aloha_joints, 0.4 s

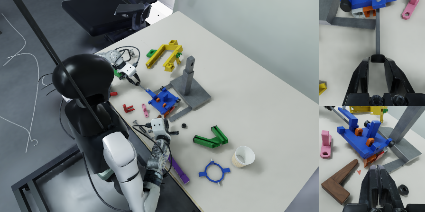R joints 4 -46 21 -32 12 8 8, 245 -72 53, 73 62 -29, 69 -63 35, 0. L joints -29 74 -24 6 -21 -3 -62, 279 182 47, 25 -59 -76, -96 -10 -25, 21. Camera -35 -357 824, 34 40 -85, 76 -65 0
[-0.502, 1.283, -0.414, 0.109, -0.360, -0.045, -1.078, 0.26, 0.074, -0.804, 0.367, -0.562, 0.202, 0.144, 0.148, 0.00]

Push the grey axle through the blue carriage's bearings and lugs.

[-0.502, 1.283, -0.414, 0.109, -0.362, -0.045, -1.078, 0.00, -0.404, -0.890, 0.474, -0.418, 0.232, 0.434, 0.468, 0.00]
